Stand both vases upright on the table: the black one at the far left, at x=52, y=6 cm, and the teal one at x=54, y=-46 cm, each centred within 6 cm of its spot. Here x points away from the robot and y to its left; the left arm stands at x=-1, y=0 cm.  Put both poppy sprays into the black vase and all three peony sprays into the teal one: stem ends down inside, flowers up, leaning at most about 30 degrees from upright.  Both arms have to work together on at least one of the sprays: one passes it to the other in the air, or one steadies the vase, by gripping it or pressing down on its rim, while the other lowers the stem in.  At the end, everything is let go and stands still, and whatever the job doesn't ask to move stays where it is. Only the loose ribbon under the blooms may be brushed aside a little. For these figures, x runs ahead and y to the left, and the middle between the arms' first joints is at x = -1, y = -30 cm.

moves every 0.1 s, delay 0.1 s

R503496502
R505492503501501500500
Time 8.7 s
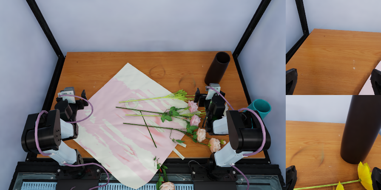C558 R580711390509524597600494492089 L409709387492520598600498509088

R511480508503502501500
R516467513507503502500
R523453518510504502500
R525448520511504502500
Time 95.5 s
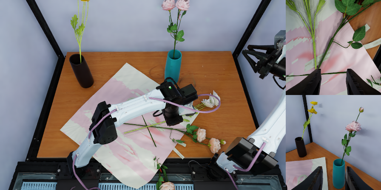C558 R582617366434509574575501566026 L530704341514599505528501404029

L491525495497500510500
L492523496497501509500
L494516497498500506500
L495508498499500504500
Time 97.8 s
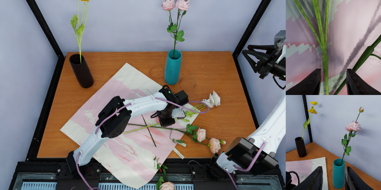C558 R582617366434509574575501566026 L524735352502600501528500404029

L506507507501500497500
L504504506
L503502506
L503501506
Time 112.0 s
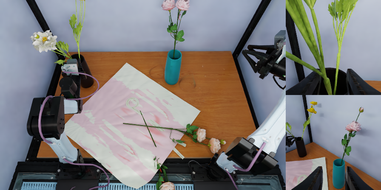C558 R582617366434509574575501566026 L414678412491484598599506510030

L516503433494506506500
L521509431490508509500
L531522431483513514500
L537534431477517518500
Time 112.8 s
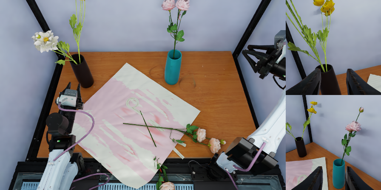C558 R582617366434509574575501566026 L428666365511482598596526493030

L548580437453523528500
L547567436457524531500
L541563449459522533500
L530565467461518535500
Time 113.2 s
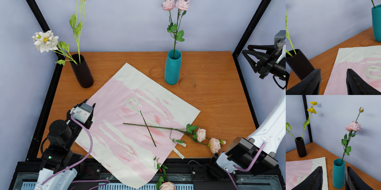C558 R582617366434509574575501566026 L446677349539513591583537459030

L519563488465513536500
L518555498470513535500
L526540497474517531500
L534529496478520527500
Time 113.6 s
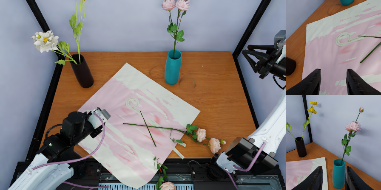C558 R582617366434509574575501566026 L456695344542558569559541430030

L545522492479522525500
L551522490480521524500
L560521485480521523500
L565521483480519523500
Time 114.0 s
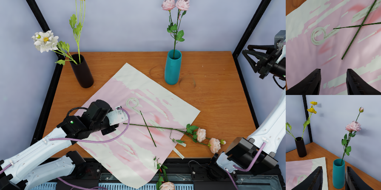C558 R582617366434509574575501566026 L471700343541577548534536413030

L570520481480518523500
L572518480480516522500
L569519479480515523500
L565521476479515523500
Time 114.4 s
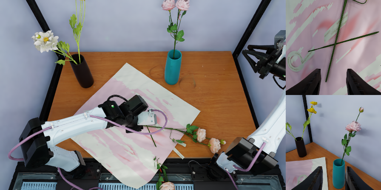C558 R582617366434509574575501566026 L498704339533591527508526404030

L553521475479514522500
L541520474480513522500
L520518476483511520500
L507515478486509518500
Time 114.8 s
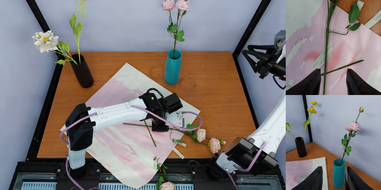C558 R582617366434509574575501566026 L522707336523597511493513401030

L491513481489506515500
L486511484491504512500
L484510487492503510500
L486510489493503509500
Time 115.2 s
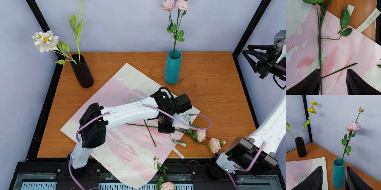C558 R582617366434509574575501566026 L525708334516599504488506401030

L488510490494503508500
L489509491494503508500
L490509492495503507500
L492507494496502506500
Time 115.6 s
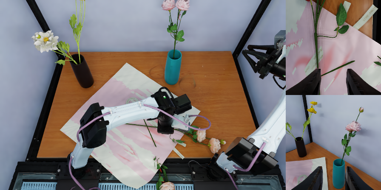C558 R582617366434509574575501566026 L524710332513599501486503401030

L494504496497501504500
L497501498
hold
hold
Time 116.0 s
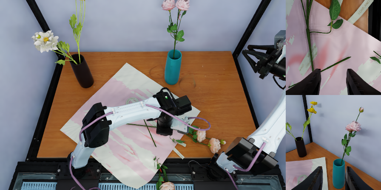C558 R582617366434509574575501566026 L522711331509600498485499401030

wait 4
L502502505
L504505509
L507512519
L509519528
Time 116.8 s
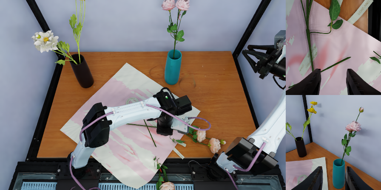C558 R582617366434509574575501566026 L523711331509600498484499401030

L510529535
L511535538
L512538529
L512539520502501497500
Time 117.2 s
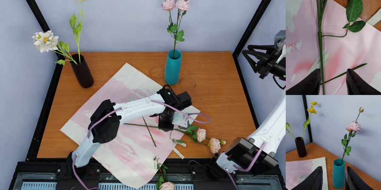C558 R582617366434509574575501566026 L525720340506600497486498401030

L512537511502501496500
L509537506501501497500
L505536504
L503534503
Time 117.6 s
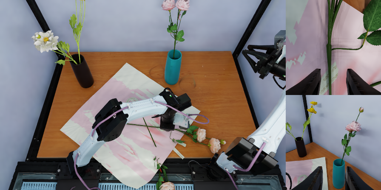C558 R582617366434509574575501566026 L528731344509600498485499401030

L501526501
L500519501
L500513501
L498510500
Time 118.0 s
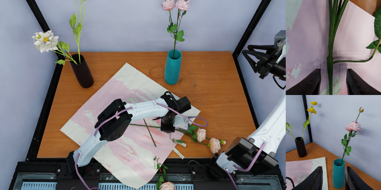C558 R582617366434509574575501566026 L529736344509600498485500401030

L496510499
L495510499
L495510498
L495510499
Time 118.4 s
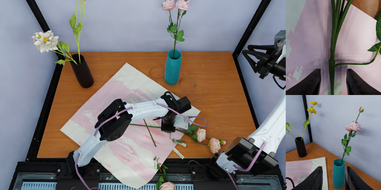C558 R582617366434509574575501566026 L529736344510599499485500401030

L496508499
L497505500
L499502501
hold
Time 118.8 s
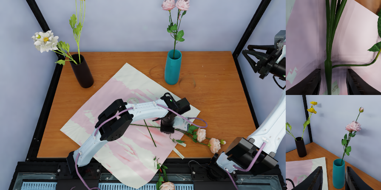C558 R582617366434509574575501566026 L528738344509600498484499401030

hold
hold
hold
L499500501501500500470
L499500501501500500470
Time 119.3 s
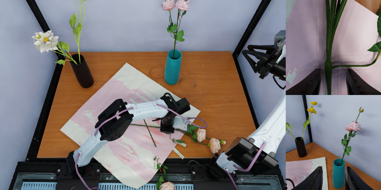C558 R582617366434509574575501566026 L529738343510599496484497401016

L499500502502500500485
L499500504
L499500504
L499499504
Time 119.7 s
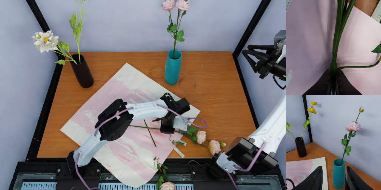C558 R582617366434509574575501566026 L529739343510599495484497401004

L499499504
L499499504
L499498503
L499498503
L499492503
L499487503
L497478503
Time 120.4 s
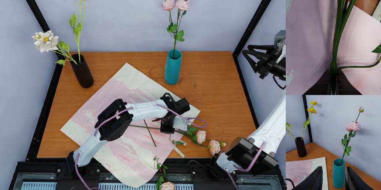C558 R582617366434509574575501566026 L529738343510599496484498401004

L495470503
L488459506
L480449508
L472439510498498497497
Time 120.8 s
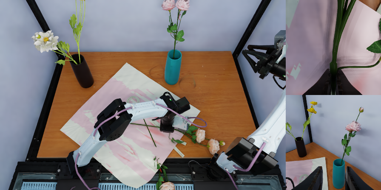C558 R582617366434509574575501566026 L527736345508600500484501401004

L469432510497497494497
L469428510497497489497
L467431508496497488497
L468435508496496484497
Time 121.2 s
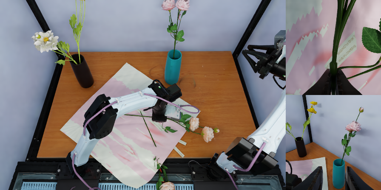C558 R582617366434509574575501566026 L515718355511599506490508401004

L471438508495495481497
L479437507495493477497
L489432509497492472497
L500427508498492468497
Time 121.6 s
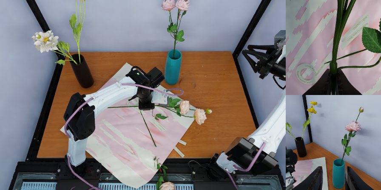C558 R582617366434509574575501566026 L503702363523597511502511401004

L508424508499491464497
L514421510500490462497
L516419511500489460497
L516417513501488459497
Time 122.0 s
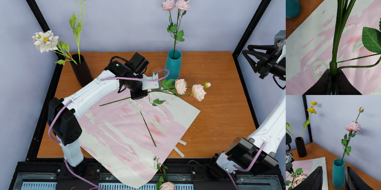C558 R582617366434509574575501566026 L500687369541589520516515402004

L516413514502489458497
L518411515503489458497
L519411515504490458497
L521411517506491459497
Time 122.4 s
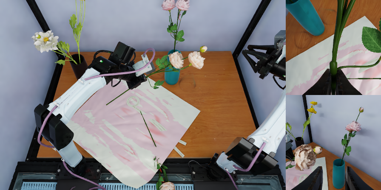C558 R582617366434509574575501566026 L500669377560572534537513408004

L522410518509492459497
L524409519512493460497
L525409520514493461497
L526410521517494463497
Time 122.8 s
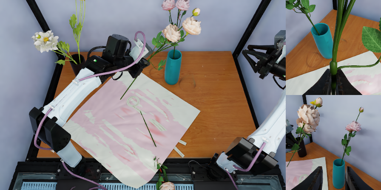C558 R582617366434509574575501566026 L505651387572547551554507416004

L527412523519493465497
L530415524520493467497
L534419527521493469497
L537424527521494471497
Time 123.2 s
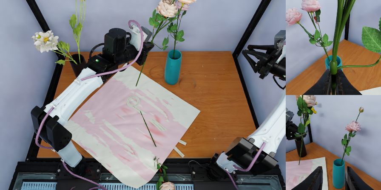C558 R582617366434509574575501566026 L508637396572524565566505425004

L535425526521495472497
L532430524520496474497
L531434523520497475497
L531443520518499478497
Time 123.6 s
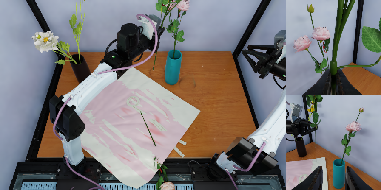C558 R582617366434509574575501566026 L518627409567502574574504433004

L531452518515500481497
L529461513512502484497
L527467509510504487497
L523471503509505489497
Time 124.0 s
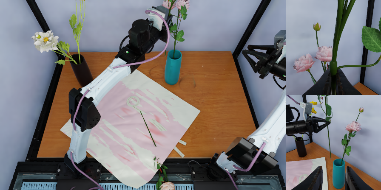C558 R582617366434509574575501566026 L526623420561487578579502439004

L521473500508506491497
L518474494507507492497
L516474491506507493497
L514477487505508494497
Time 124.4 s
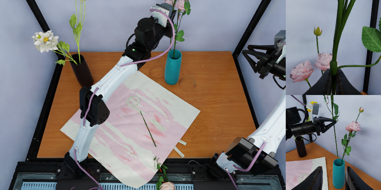C558 R582617366434509574575501566026 L530622426558480579580502441004

L512478484504508495497
L512481483503508496497
L511481483503508496497
L512481483503509496497
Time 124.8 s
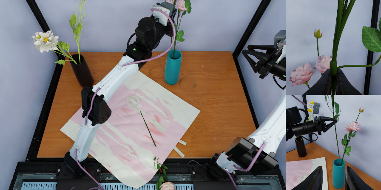C558 R582617366434509574575501566026 L530621426558479579581501441004

L511481484503509496497
L510483485503508496497
L508489489502506498497
L506497494501504499497
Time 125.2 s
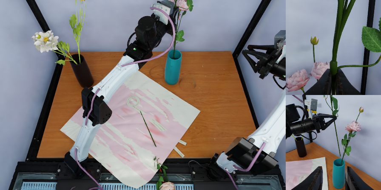C558 R582617366434509574575501566026 L532617423560476576578500438004

L503499498
hold
hold
L499499501
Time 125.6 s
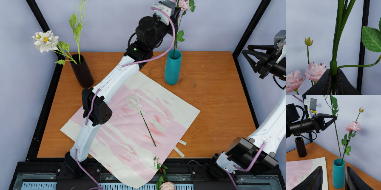C558 R582617366434509574575501566026 L533617422563476574576500435004

L498499501
L498498501
L498498501
L498499501
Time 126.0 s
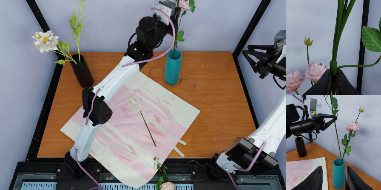C558 R582617366434509574575501566026 L533616422563475574576500435004

hold
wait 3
L500503500
L501504500
L503512500499500502497
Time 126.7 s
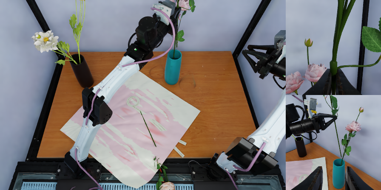C558 R582617366434509574575501566026 L533616422562474574576500435004

L505519501
L508531502498500504497
L508533500498500504497
L509533499499500505497
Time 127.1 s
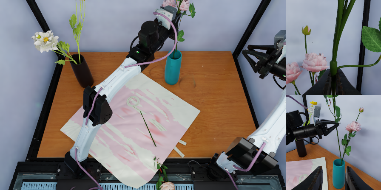C558 R582617366434509574575501566026 L536629425564481575576500435004

L510532498499500506497
L511532500500499506497
L513539504499499508497
L516552509496499510497
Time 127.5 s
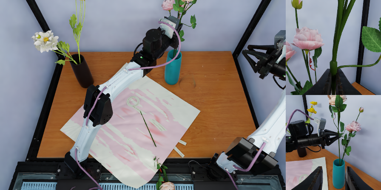C558 R582617366434509574575501566026 L539638425565486575576502435004

L520567514494499513497
L521575515492499514497
L520572514492499514497
L515557509494499512497
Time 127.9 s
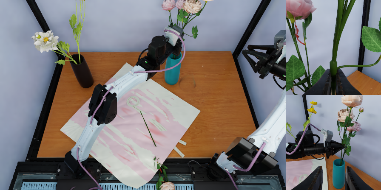C558 R582617366434509574575501566026 L544657429565497576576505435004

L510540505497499509497
L505525501499499506497
L502517500500500503497
L501513499
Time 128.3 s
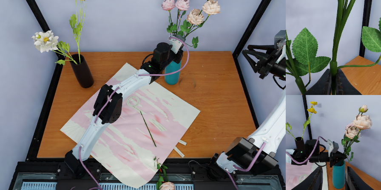C558 R582617366434509574575501566026 L547671431565506576576508435004

L500514499
L500512499
L500508499
L500505499
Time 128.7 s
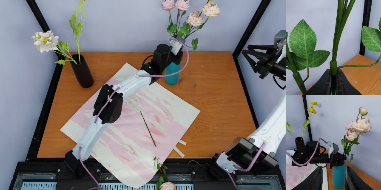C558 R582617366434509574575501566026 L547674431565507576576508435004

L500504499
L500505499
L500505499
L500502499
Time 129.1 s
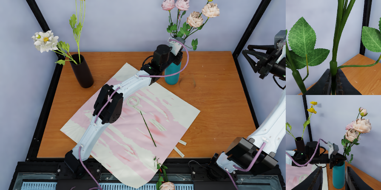C558 R582617366434509574575501566026 L547675431565507576576509435004

hold
L500498499
L500497499
L500498499
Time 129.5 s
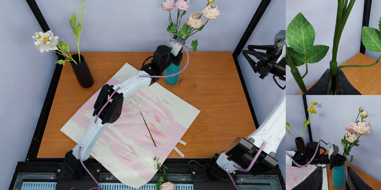C558 R582617366434509574575501566026 L547676431565507576575510435004

L500497499
L500497499
L500497499
L500497500
L500497500
L500497499500500500523
L500497499500500500523
L500497499500500500519
L500497500
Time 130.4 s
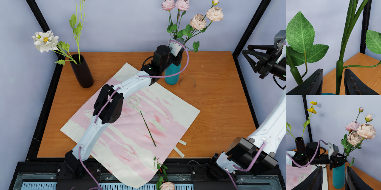C558 R582617366434509574575501566026 L547676431565507576575510435025

L500497500
L499497501
L499497500
L499497500
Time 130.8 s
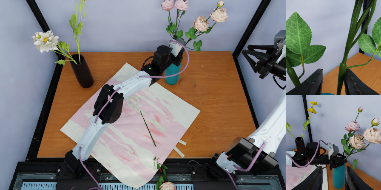C558 R582617366434509574575501566026 L547676431565507576575510435025

L495497496
L491497491
L483497482
L477490475
L471482466504501498500
L468476460506502498500
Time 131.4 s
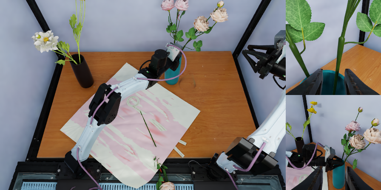C558 R582617366434509574575501566026 L541680424564514575575510434025

L468479454506506501500
L469485451506509505500
L475495450506515510500
L479505449506519515500
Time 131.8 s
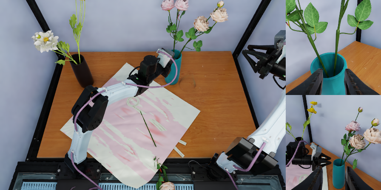C558 R582617366434509574575501566026 L531676412566514573572514432025

L484515449505524520500
L485524449504527524500
L484532449503528528500
L482538448501529530500
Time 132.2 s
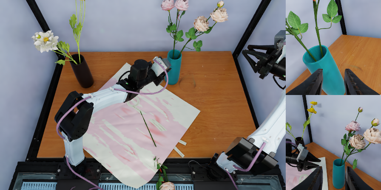C558 R582617366434509574575501566026 L526675396577521560554529421025

L481543446500529531500
L481546443499530532500
L478548442499530533500
L477549441498530533500
